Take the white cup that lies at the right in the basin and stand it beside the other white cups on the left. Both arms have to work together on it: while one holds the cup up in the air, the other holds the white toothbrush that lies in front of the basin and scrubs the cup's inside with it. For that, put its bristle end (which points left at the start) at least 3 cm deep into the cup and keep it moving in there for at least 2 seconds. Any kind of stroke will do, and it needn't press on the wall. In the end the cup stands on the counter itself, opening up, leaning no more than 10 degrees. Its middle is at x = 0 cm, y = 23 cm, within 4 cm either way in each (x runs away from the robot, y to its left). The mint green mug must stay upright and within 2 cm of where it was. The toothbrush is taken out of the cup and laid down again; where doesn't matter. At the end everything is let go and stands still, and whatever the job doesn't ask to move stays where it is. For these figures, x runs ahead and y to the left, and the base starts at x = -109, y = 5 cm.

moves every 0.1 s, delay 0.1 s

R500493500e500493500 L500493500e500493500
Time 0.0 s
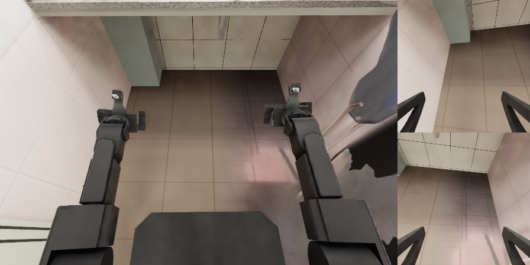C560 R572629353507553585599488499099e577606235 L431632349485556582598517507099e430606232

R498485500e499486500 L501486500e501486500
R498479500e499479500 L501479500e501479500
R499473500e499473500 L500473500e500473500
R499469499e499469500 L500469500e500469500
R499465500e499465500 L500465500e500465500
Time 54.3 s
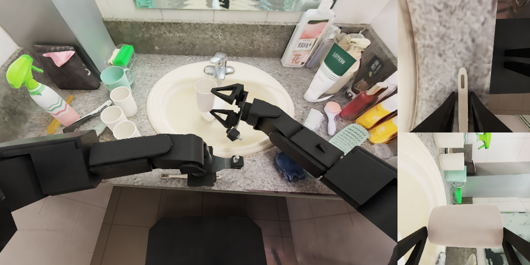C560 R512606340408503538498400503092e605587265 L511630288528596500500500400033e420574282

hold
hold
hold
hold
L499478505500500500516
L498457510500501500516
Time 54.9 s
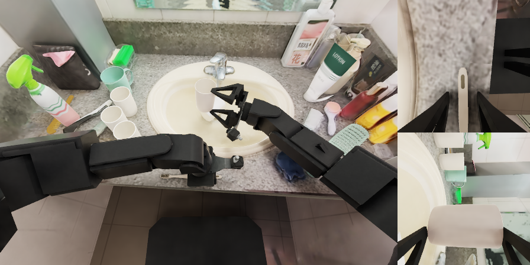C560 R512606340408503538498400503092e605587265 L510630287525597498499498400042e419571284

L499444525501502496520
L497442538503502495513
L489451545503501497518e487452524
L486455546501501497513e486448523
L483457552502500500519
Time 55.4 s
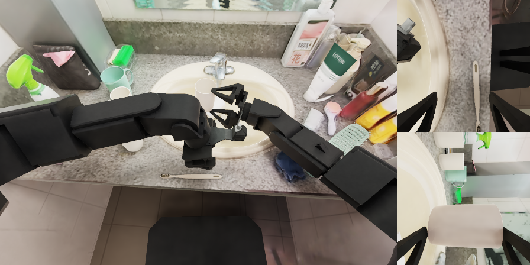C560 R512606340408503538498400503092e605587265 L509605300531595494492497400073e417558292

L483462551501499499513
L487464551501499498518
L487465554502497499513e498457513
L492473550501497499508e503462514
L493482546
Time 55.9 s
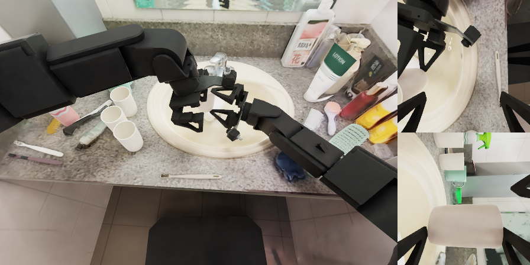C560 R512606340408503538498400503092e605587265 L504589322533594494489498401097e416541299

L496492530
L502496526
L503494528
L503493531e514482511
L500493520e508484507
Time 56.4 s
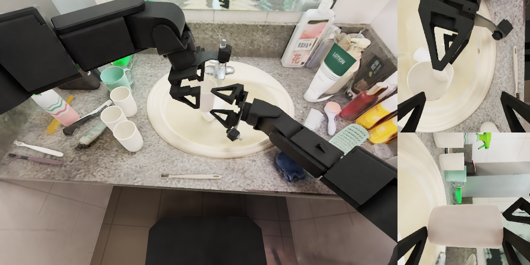C560 R512606340408503538498400503092e605587265 L504589335534594493490496401097e420535303

L498494517
L501495514
L503495515
L502493514
L500493513
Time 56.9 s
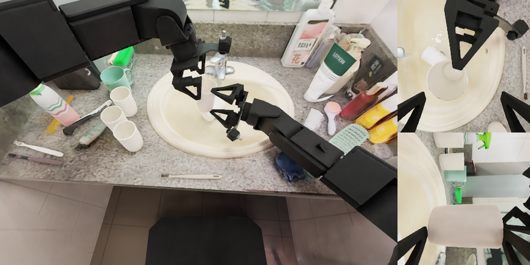C560 R512606340408503538498400503092e605587265 L504589340532594494491496401097e424532306

L500493511
L501494511
L502494511
L501493509
L500493507
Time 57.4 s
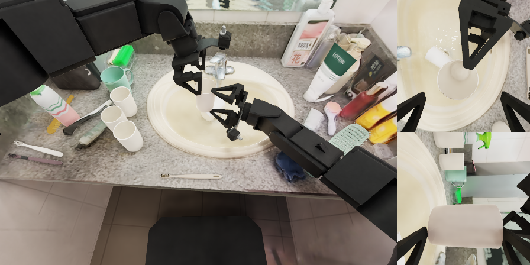C560 R512606340408503538498400503092e605587265 L504589344533594493491496400097e426531307

L499493504
L500494503
L501493503
L500493503
L500495502
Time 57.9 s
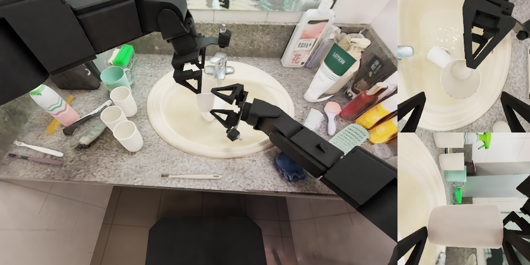C560 R512606340408503538498400503092e605587265 L504588345532594494491497400097e427531307

L501497501
hold
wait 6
L505509499
L508516499500501499500
L509520498
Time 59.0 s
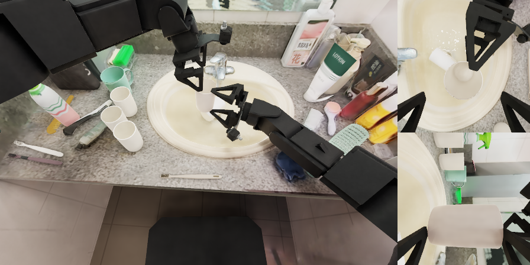C560 R512606340408503538498400503092e605587265 L506589346534594495491498400097e428531307

L505520496
L503517497
L502514499
L502514498
L501513498
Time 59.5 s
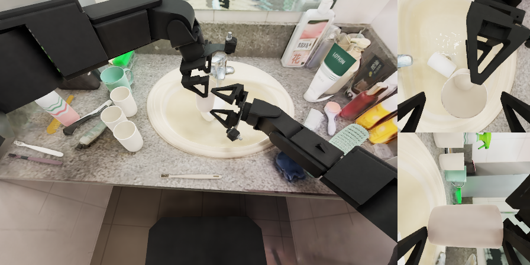C560 R512606340408503538498400503092e605587265 L509594345535594494490498401097e431534308

L501513497
L501513497
L502513497
L500511497
L499508498
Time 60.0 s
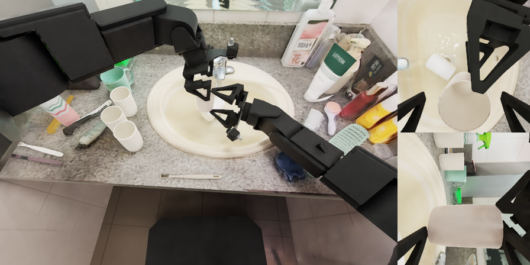C560 R512606340408503538498400503092e605587265 L511597345535594494490497401097e432536308

L498506498
L498506498
L498506498
L498506498
L499504498
L499502499
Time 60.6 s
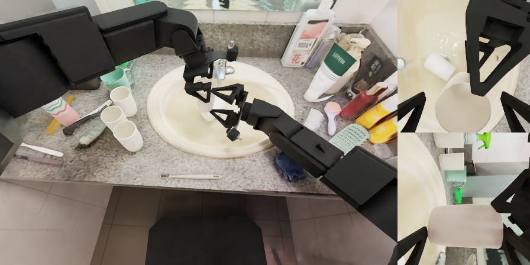C560 R512606340408503538498400503092e605587265 L510599345534594494490497401097e432537308

hold
hold
L499500500500500499495
L499499500500500499495
L499499500500500500492
L500498500500500500492
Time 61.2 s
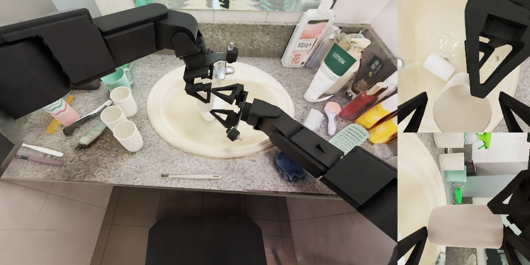C560 R512606340408503538498400503092e605587265 L511599344534594494490497401090e432537308

L500498500500500499492
L500498500500500499492
L501498500500500500492
L500499500500500500492
L501498500500500499492
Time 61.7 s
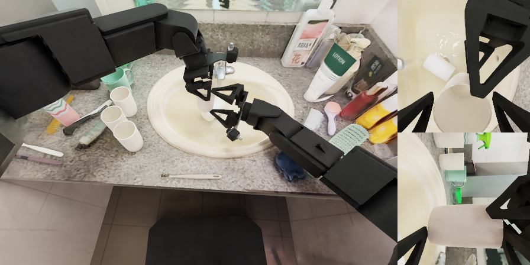C560 R512606340408503538498400503092e605587265 L510599344534594494490497401073e432537308

L500498500500500500492
L500499500500500500492
L500499500500500500492
L500499500500500500492
L500499500500500500492
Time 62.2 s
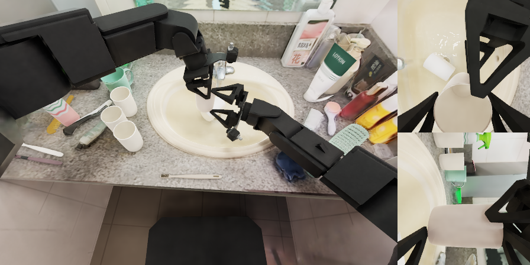C560 R512606340408503538498400503092e605587265 L510599345534594494490497401062e432537308

L500499500500500500492
L500499500500500500506
hold
hold
hold
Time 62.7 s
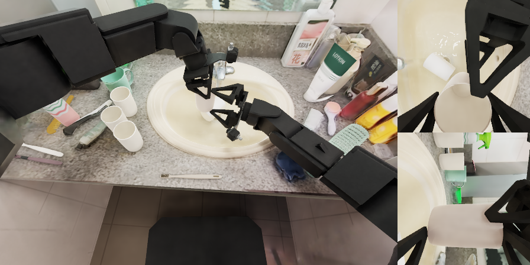C560 R512606340408503538498400503092e605587265 L510599345534594494490497401061e432537308

hold
hold
R500499500500500500514
R500499500500500500508
R500499500500500500506
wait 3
R504499498 L487499503500498500500
R509499496 L474500507500496500500
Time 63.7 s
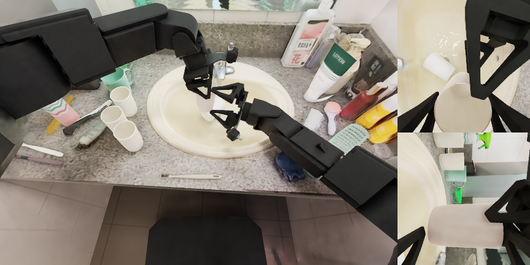C560 R512606340408503538498400503098e606587265 L510599345534594494491497400061e430538307

R512500494 L461501505500490500500
R515500493 L461501501501485500500
R512502494 L465500490500485500500
R507503496 L469500485500485499500
R504501497 L485497488501492498500
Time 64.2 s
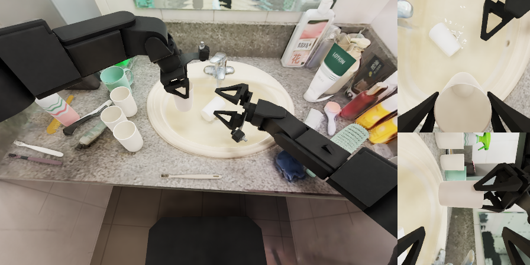C560 R515606339407503538498400502098e608586264 L490601346533594504518498402061e415539299

R504501498 L482498488501492499500
R504501498 L477497490501486499500
R504501498 L481498489500491499500e478508481
R503501498 L476500490500490500500e478508479
R502500499 L476498492502485499500
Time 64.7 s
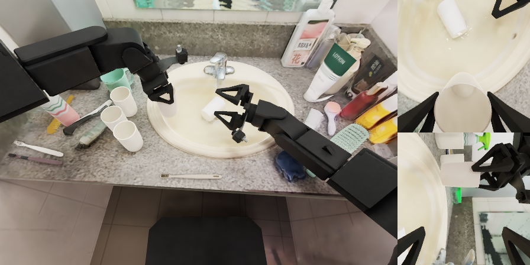C560 R516606339407503538498400503098e608586263 L479602342531594511539498408061e403541290

L483497490501492500500
L479498492501492500500
L482497495502489499500
L481498491501490500500
L486499494501494500500
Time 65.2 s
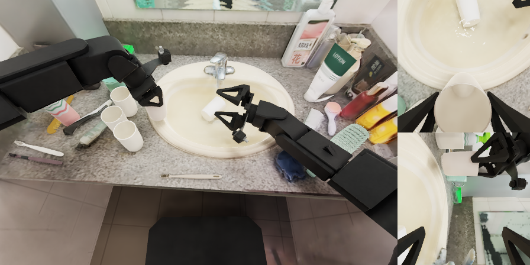C560 R516606339408503538498400503098e608586263 L468603339528594518557499418061e396543282

L492496496501496500500
L492497497501495500500
L489497496501495500500
L489498496501496500500
L492497497501497500500
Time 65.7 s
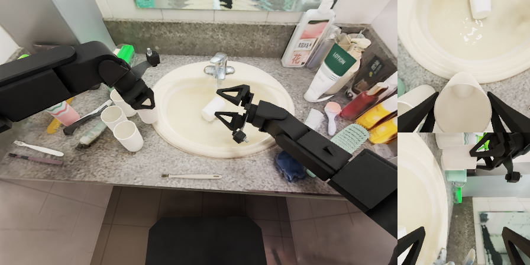C560 R516606339408503538498400503098e608586263 L463603337526594521564499423061e392543278

L494497498501496500500
L493498498501496500500
L493498497501497500500
L494497498
L498497499
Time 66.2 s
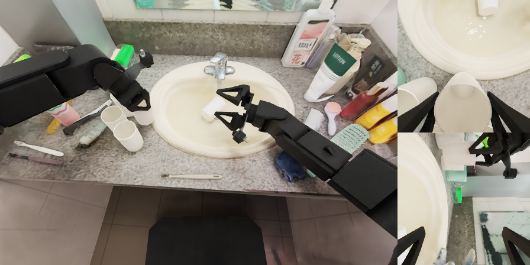C560 R516606339408503538498400503098e608586263 L460603336524594522569499428061e390543275

L500497500e499504496
L500497500
L502497499
L502497500
L502497500
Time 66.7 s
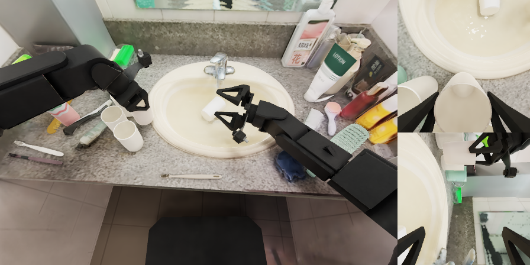C560 R516606339408503538498400503098e608586263 L460603336524594523569500428061e390544274

L501497500
L501497501
L500498500
hold
hold
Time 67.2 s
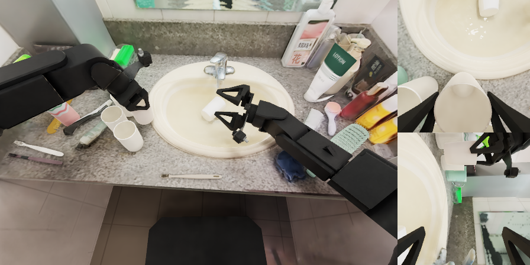C560 R516606339408503538498400503098e608586263 L460603337525594524569500428061e389543274

hold
L494503497
L488507494
L481510491
L479510491
L488505494
L495508497
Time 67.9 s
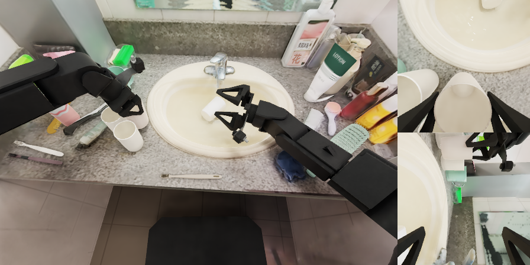C560 R516606339408503538498400503098e608586263 L454606334524594524569500428061e387543270

L500511499
L499514498
L497513498
L497513500
L498514499
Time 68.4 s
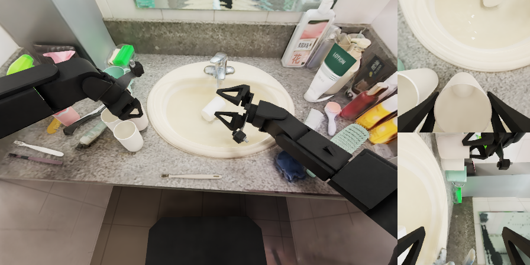C560 R516606339408503538498400503098e608586263 L454609333525594525569501427061e387544269

L498514499
L498515498
L498512499
L498509499
L499506500
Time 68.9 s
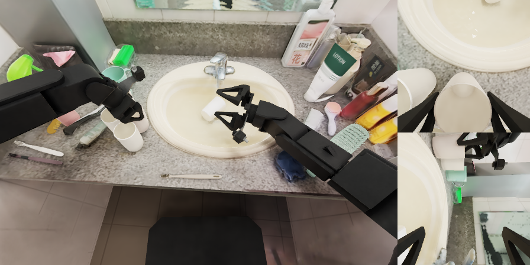C560 R516606339408503538498400503098e608586263 L454612333525594525569501427061e387545270

L498506500
L499506500
L498506499
L499504499
L499502499
L499502500
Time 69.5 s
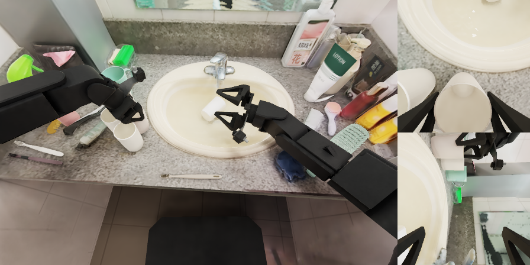C560 R516606339408503538498400503098e608586263 L454612333525594524569500428061e388545270

L499502499
L499502499
L499502499
L499502499
L499502499
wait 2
L499502499
L499502499500500500520
L499502499499500500520
L500499499500500500511
L502496501
L502496500
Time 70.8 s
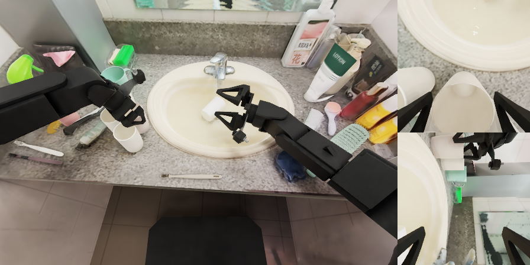C560 R516606339408503538498400503098e608586263 L454614333524594524569500428079e388546270

L502496500
L503491505500500500505
L504487509500500500505
L508479514501500499509
L508471519502499498507
L506459521503499498500
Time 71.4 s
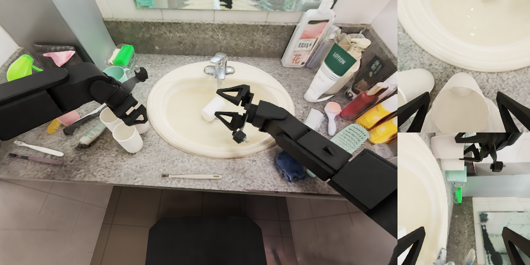C560 R516606339408503538498400503098e608586263 L456610335524595522568500427089e389545272

L505451519
L504463514503500499500
L505480508503500498500
L505493501
L505495499
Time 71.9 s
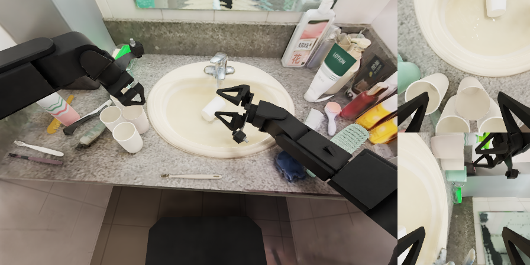C560 R516606339408503538498400503098e608586263 L455599340523594524570501428089e389541274

L505495499
L505495499
L503495500
L502496501
L501497501
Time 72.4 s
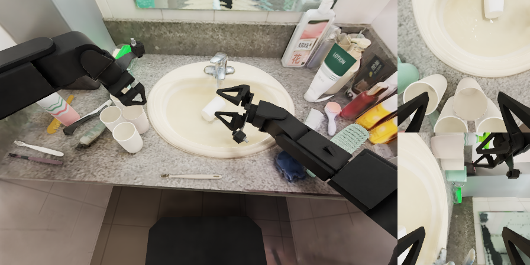C560 R516606339408503538498400503098e608586263 L457598340524594524569500428089e389541274

L501497501
L501498501
hold
hold
hold
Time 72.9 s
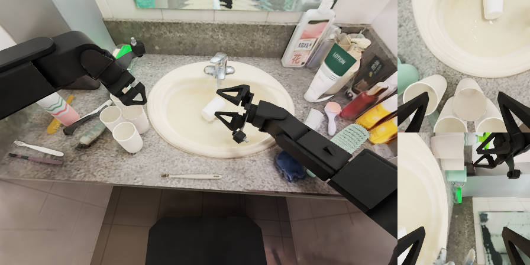C560 R516606339408503538498400503098e608586263 L457598340524594524569500428089e389541274

hold
hold
hold
hold
hold
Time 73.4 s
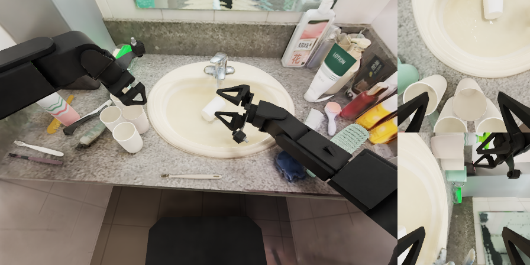C560 R516606339408503538498400503098e608586263 L457598340524594524569500428089e389541274

hold
hold
hold
hold
hold
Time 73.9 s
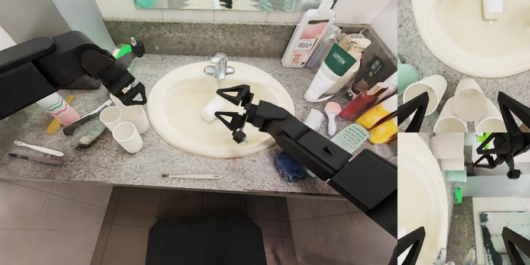C560 R516606339408503538498400503098e608586263 L457598340524594524569500428089e389541274

done
